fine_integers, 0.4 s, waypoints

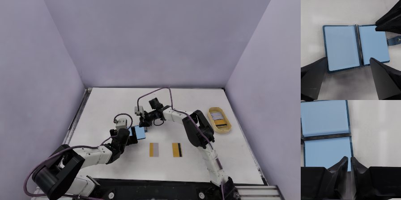R 399 95 21, -5 84 -54, 100 7 2, 5. L 308 170 37, 84 -4 -55, 5 -99 15, 91. Camera -121 20 857, 66 1 -75, 0 -100 -1
39880,9542,2116,-15429,-16751,-8612,472,30764,17022,3685,26680,1757,14387,9129

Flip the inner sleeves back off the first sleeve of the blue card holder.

39648,9372,1444,-15758,-16770,-8279,432,31549,17464,4960,26518,1976,15073,9104
